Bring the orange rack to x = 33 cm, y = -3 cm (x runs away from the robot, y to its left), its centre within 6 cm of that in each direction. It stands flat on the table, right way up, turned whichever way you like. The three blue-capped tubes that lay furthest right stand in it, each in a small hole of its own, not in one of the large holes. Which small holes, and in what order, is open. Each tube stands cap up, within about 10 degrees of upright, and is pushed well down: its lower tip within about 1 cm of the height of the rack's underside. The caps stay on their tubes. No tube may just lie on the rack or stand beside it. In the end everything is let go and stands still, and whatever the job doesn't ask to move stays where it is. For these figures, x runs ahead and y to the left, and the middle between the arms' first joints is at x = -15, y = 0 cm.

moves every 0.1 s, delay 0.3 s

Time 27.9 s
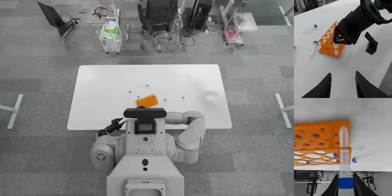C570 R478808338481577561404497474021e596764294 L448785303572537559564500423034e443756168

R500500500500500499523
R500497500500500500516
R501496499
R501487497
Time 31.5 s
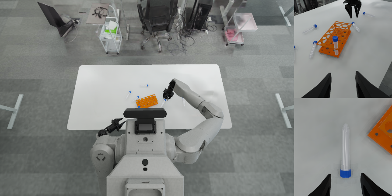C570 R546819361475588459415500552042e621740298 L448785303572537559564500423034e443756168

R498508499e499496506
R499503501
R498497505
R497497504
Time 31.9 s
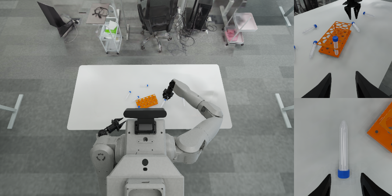C570 R546823360476588458414501551042e620740299 L448785303572537559564500423034e443756168

R497499501
R497499500
R497499500
hold
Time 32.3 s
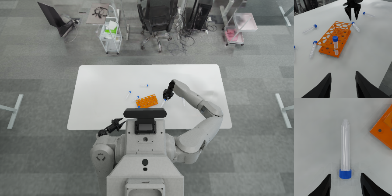C570 R546822361475588459414500552042e620740300 L448785303572537559564500423034e443756168

hold
hold
hold
R501506499
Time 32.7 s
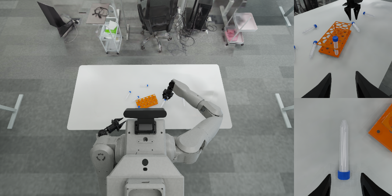C570 R546822361475588459414500552042e620740300 L448785303572537559564500423034e443756168

R501512498500501500500
R501514498
R501512497
R501510497
R500509499
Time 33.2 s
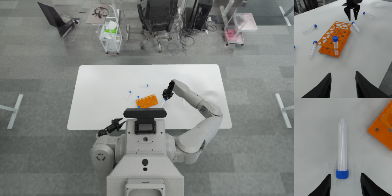C570 R545824362474588460415499553042e619740300 L448785303572537559564500423034e443756168

R501510499
R500510498
R500510497
R500507498
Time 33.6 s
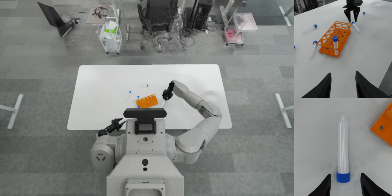C570 R546827362474588460415499553042e618742300 L448785303572537559564500423034e443756168

R501504498
R501502499
R501502499
R501502499
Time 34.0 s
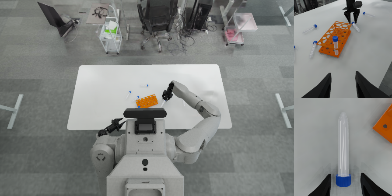C570 R545829361474588460415499553042e618743300 L448785303572537559564500423034e443756168

R501502499
R501502499
hold
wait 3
R500500500500501500471
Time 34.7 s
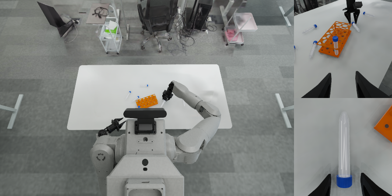C570 R546830361474588460415499553042e618743300 L448785303572537559564500423034e443756168

R500500500500501500471
R500500500500500500484
R500499500500500500492
R500489500500500499492
R500479500500500499492
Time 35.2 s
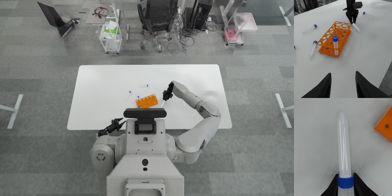C570 R546830361474588460415499553021e618743300 L448785303572537559564500423034e443756168

R495472499506497500490
R493469499512494499490
R491473497516492499490
R488477495517491499490
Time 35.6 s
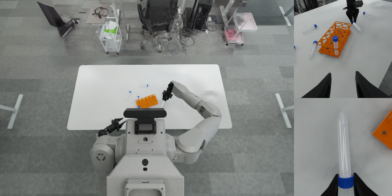C570 R544825360475589461414499551021e620741299 L448785303572537559564500423034e443756168

R487480493517491499490
R486480492516492499490
R485482491516492499490
R485483491516491499490
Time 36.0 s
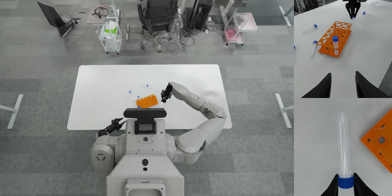C570 R539815359481596481408489538021e625737296 L448785303572537559564500423034e443756168

R485484491516491499490
R484484491516491500490
R483485491517492500490
R483485490517492499490
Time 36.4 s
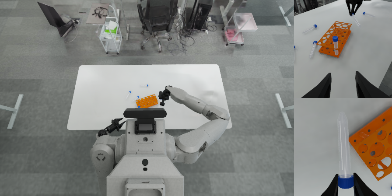C570 R532808357484599503404484523021e628735293 L448785303572537559564500423034e443756168

R482485489516491499490
R481485490516491500490
R482485492516492500490
R482486491516492500490e499508491
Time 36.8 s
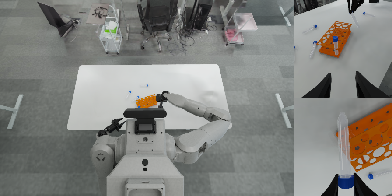C570 R525802354483595525402481506021e630735290 L448785303572537559564500423034e443756168

R481486491517492500490e498509492
R480488488516492500490
R479488489516492500490
R477485492517492500490
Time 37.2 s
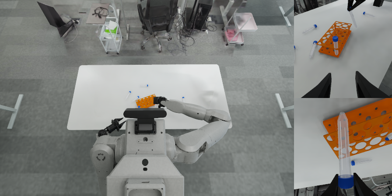C570 R519795352481586546402483490021e630737288 L448785303572537559564500423034e443756168

R476486492517492500490
R475487490516492500490
R476488491516492500490
R476488491516492500490
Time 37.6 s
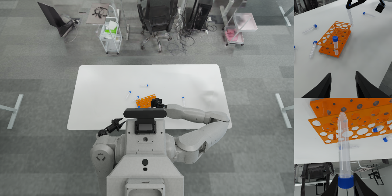C570 R511790350476573564404489476021e629740286 L448785303572537559564500423034e443756168

R475493491514493500490
R476497492510495501490e487517498
R479499493507497501490e487517498
R488501495504498500490
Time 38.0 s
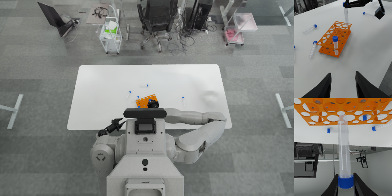C570 R502786346469557576407498464021e626744286 L448785303572537559564500423034e443756168

R494505498
R499508501
R500509501
R499508500
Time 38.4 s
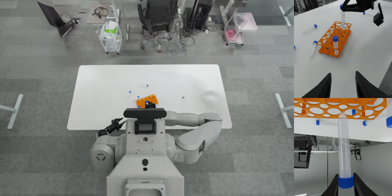C570 R496786344466552578408500460021e622748286 L448785303572537559564500423034e443756168

R498507499
R499507500e498506494
R499507499e498506493
R499506498
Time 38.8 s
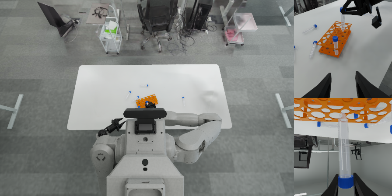C570 R497789345466552579408501460021e622749285 L448785303572537559564500423034e443756168

R499502499
R498499500
R498498500
R498498500
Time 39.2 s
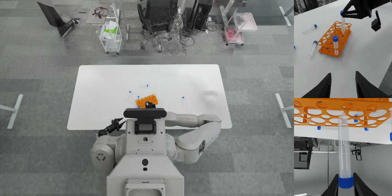C570 R497791344466552579408500461021e622750283 L448785303572537559564500423034e443756168

R499499501
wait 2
R497501500
R494501500
R495504500
R498506500
R501505500
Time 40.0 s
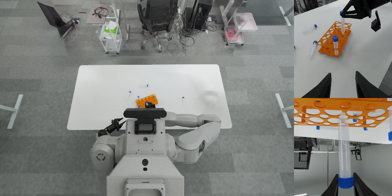C570 R495791344466552578408500460021e621750284 L448785303572537559564500423034e443756168

R502507499
R501507500
R501509500
R500509499
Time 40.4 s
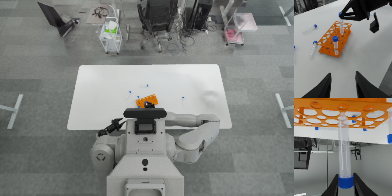C570 R495793345466551579408500460021e620751284 L448785303572537559564500423034e443756168

R500509499
R500509498
R500509499
R500509499
